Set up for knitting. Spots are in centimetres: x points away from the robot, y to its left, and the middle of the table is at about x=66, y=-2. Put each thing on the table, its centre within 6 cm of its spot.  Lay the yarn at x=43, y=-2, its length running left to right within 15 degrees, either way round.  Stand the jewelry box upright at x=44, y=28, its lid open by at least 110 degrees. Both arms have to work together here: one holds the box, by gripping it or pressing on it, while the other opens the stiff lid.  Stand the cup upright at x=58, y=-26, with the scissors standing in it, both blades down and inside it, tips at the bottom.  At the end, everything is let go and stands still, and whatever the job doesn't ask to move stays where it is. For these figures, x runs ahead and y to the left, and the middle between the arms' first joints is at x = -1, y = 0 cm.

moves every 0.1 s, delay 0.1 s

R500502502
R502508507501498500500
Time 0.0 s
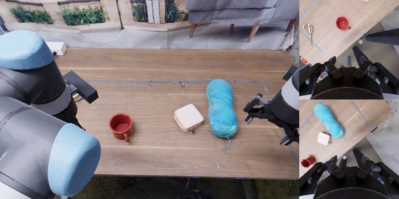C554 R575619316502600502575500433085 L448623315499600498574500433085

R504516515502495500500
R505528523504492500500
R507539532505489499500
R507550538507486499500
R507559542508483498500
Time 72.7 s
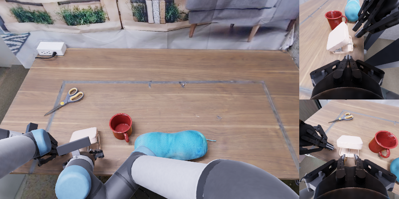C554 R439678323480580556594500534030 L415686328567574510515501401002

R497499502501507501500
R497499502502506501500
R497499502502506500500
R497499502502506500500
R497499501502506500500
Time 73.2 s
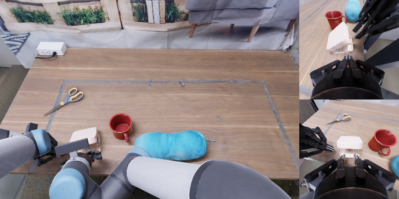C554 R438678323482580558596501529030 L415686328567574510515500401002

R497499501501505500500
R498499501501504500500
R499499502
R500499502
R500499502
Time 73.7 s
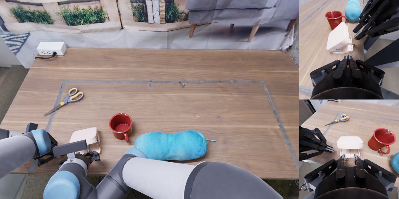C554 R438678323485579559597500524030 L415686328567574510515500401002

R500499502
R500499502
R500499502
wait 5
R500501501 L501500500
R500503502 L503500500
R500508506500499501500 L506499501
R499511509 L509499502500499500498
R499511509501499501500 L509499502
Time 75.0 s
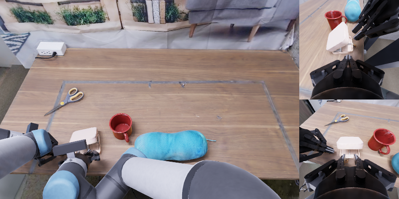C554 R437679324486579560597500523030 L416687328567574510514500401002

R499512510 L510498503
R499512510 L510497503
R499512510501499500500 L510497503
R499510509 L509497503
R499510508 L509497503
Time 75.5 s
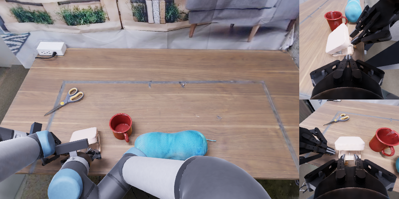C554 R437682326485578560597500524030 L418687328566574510515500401002

R499509508 L509497503
R499509508 L509496502500499500498
R499508507 L509496502
R499507507 L507496502
R499506506 L506497502
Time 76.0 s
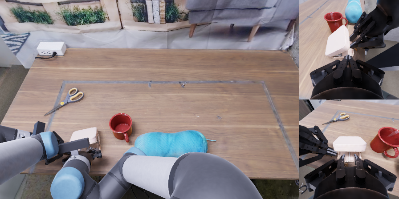C554 R437685328485578561597500525030 L421687329566574510515500401002

R499506506 L506497502
R499505505 L505497502
R499505505 L505497502
R499505505 L504497501
R499504504 L504497501
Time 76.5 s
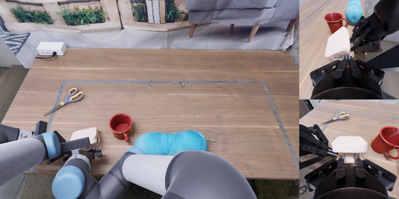C554 R436687330485578561597500525030 L423687329566574510516499401002

R499504504 L503497501
R499503504 L503497501
R499502503 L503497501
R500502503 L502497501
R500503503 L501497501
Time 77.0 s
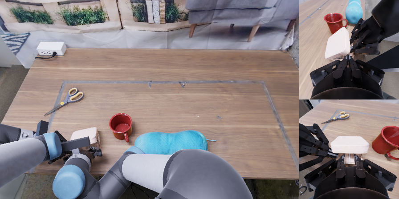C554 R436688331485578561597500525030 L424686329566574510516499401002

R500503503 L501497501
R499503504 L501497501
R499503504 L501497501
R499503504 L500497501
R499503504 L500497500
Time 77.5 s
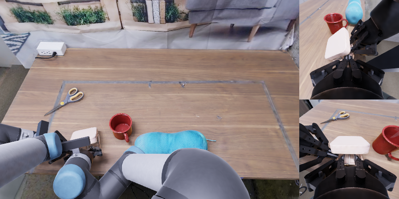C554 R436689331485578561597500525030 L424686330566574510516499401002

R500503503 L500498500
R500502503501499501470 L500498500
R500501502501499501470
R500501502500499501470
hold
